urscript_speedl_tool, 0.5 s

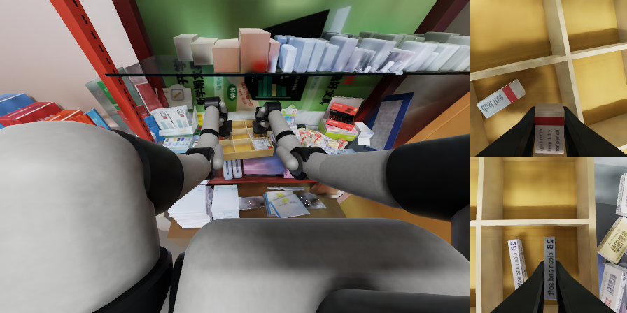R 139 463 640, -5 85 53, 99 -1 11, 10. L -48 462 613, 22 89 40, 97 -21 -8, 25. Base. Camera 512, 0 72 69, 100 0 0

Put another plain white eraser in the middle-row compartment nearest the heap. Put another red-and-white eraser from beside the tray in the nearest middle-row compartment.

speedl(in_tool([0.000, 0.010, 0.016, -0.02, 0.01, 0.00]), a=5) # right
rq_move(246) # right
speedl(in_tool([-0.017, -0.009, 0.022, 0.02, 0.00, 0.00]), a=5) # left
rq_move(200) # left
set_base([0.000, 0.000, 0.000])
